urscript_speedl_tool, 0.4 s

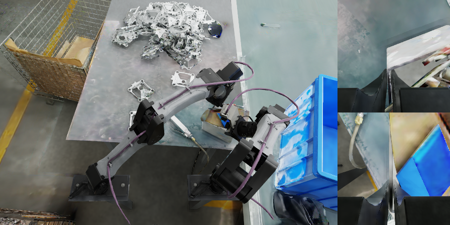R 252 771 341, -57 72 40, 49 -10 87, 4. L 224 764 475, 37 86 36, 76 -6 -65, 5. Camera 876, 2 87 49, 100 -2 0

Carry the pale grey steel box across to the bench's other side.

speedl(in_tool([-0.015, -0.009, 0.003, 0.04, -0.05, 0.03]), a=5) # right
rq_move(255) # right
speedl(in_tool([-0.014, -0.002, 0.014, 0.01, -0.04, 0.02]), a=5) # left
rq_move(255) # left
